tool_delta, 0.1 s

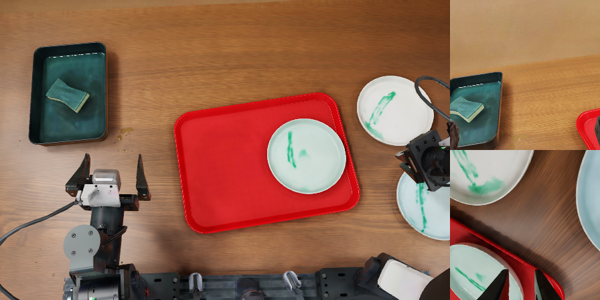R 371 775 218, -19 93 30, 48 35 -80, 20. L -221 703 195, -1 9 100, 100 9 0, 97. Camera 888, -1 95 30, 100 1 0

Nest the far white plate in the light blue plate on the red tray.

R536494491506501501502 L500500500500500500500
